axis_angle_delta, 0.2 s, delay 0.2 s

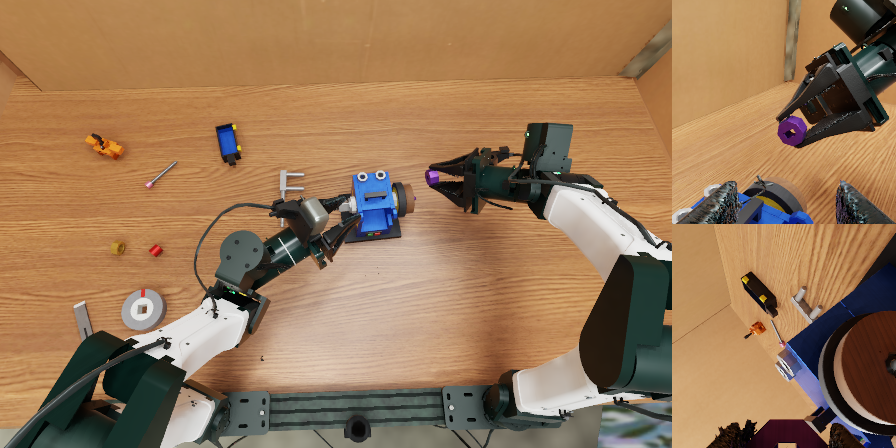R 399 -160 159, 39 80 -46, -62 -14 -77, 28. L 306 11 222, 53 -84 3, -84 -53 6, 35. Camera 62 39 785, 37 -2 -93, -3 -100 1

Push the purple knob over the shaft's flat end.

right position: -0.5 -0.9 -6.8; rotation: -0.22 0.80 -0.56 8.3; gripper: 0.0
left position: 0.1 1.8 -3.7; rotation: 0.77 -0.57 -0.28 17.0; gripper: 3.4
